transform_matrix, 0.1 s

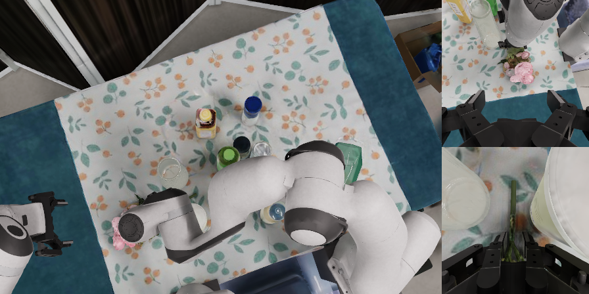R 293 237 24, 12 -24 -96, -97 -24 -6, 23. L 311 463 321, -7 -43 -90, -99 11 2, 85. Camera 156 137 1591, 17 -6 -98, -30 -95 1
right matrix: 0.213 -0.969 0.123 0.293 -0.941 -0.238 -0.241 0.237 0.263 -0.065 -0.963 0.024; gripper: 0.023
left matrix: -0.093 -0.993 -0.067 0.311 -0.896 0.113 -0.430 0.463 0.435 0.019 -0.900 0.321; gripper: 0.085

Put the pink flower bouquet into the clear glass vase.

right matrix: 0.212 -0.969 0.126 0.297 -0.942 -0.237 -0.239 0.240 0.262 -0.068 -0.963 0.024; gripper: 0.000
left matrix: -0.093 -0.993 -0.066 0.311 -0.895 0.113 -0.432 0.463 0.437 0.019 -0.899 0.321
